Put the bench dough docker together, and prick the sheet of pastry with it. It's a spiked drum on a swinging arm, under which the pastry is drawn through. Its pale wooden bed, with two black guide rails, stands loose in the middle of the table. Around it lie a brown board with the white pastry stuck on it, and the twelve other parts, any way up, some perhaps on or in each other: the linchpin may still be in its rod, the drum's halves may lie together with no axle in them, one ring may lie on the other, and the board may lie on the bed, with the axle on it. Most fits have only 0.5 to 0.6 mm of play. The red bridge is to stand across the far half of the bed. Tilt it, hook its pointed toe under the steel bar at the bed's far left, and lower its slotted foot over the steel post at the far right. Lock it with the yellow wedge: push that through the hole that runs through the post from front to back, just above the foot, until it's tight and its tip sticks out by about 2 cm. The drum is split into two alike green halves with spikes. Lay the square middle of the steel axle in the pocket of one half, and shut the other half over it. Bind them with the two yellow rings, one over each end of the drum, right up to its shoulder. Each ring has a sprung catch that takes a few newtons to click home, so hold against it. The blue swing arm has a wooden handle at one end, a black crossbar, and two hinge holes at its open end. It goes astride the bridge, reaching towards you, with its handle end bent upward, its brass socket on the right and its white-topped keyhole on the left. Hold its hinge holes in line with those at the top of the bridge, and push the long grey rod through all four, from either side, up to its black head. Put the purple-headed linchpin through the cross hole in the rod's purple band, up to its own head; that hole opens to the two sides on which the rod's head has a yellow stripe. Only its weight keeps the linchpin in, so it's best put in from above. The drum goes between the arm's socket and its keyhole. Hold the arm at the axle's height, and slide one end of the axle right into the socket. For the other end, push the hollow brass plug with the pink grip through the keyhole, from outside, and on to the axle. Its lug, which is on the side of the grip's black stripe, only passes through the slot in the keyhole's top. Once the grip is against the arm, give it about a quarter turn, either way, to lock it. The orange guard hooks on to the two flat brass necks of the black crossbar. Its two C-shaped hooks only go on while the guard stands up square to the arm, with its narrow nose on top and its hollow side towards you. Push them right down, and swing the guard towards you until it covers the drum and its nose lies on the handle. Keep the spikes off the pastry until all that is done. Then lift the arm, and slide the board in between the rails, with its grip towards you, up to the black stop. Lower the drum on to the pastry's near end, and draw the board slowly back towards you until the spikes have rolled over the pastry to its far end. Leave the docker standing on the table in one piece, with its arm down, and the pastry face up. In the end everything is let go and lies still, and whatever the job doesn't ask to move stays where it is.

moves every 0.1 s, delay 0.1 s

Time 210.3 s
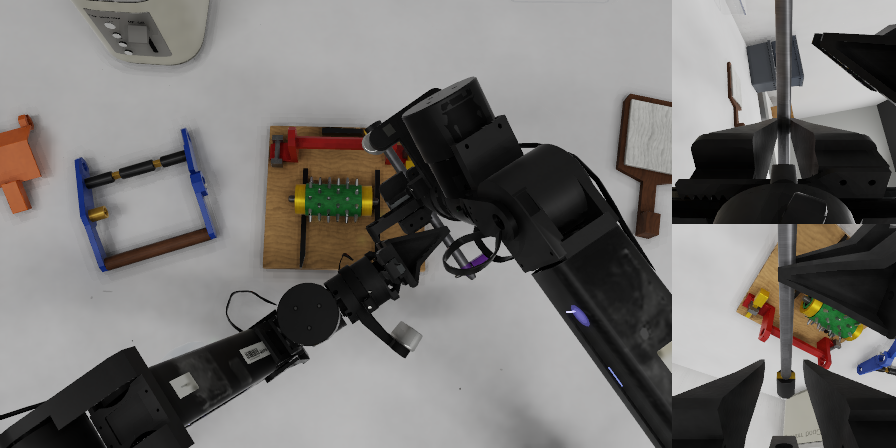C576 R526642300481591536414503449032 L534655287582495557505402483012

R509486488495513504500
R509489489494516505500
R509491489493518506500
R510491489493519506500
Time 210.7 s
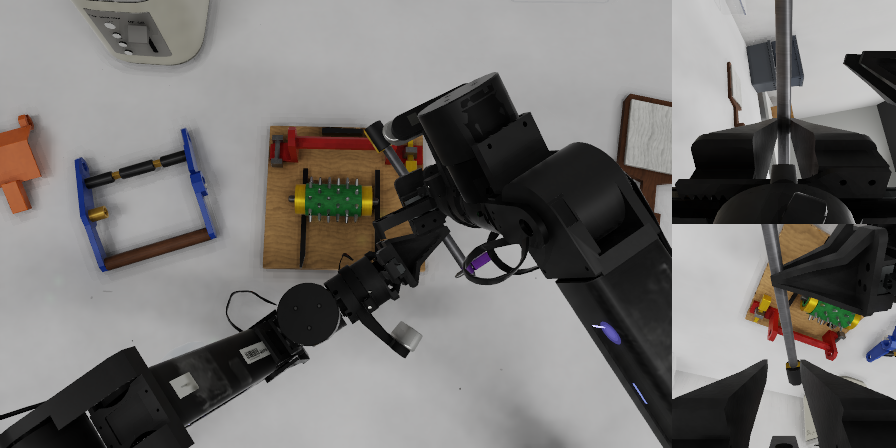C576 R529636296483592534407496464028 L534655287582495557505402483012

R509494489493519506500
R509498489493519506500
R509503489493519506500
R509505489494520505500
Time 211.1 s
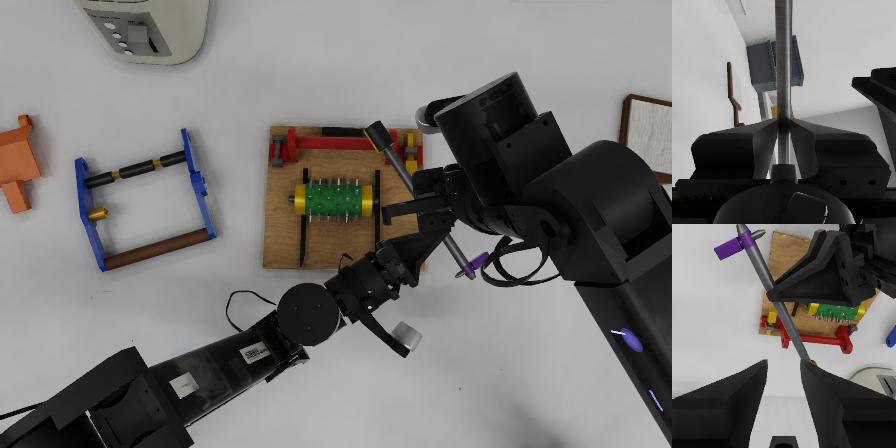C576 R532634293485594531401488488028 L534655287582495557505402483012

R508507489494520505500
R509507489494520505500
R509507490494520505500
R509507490494520505500
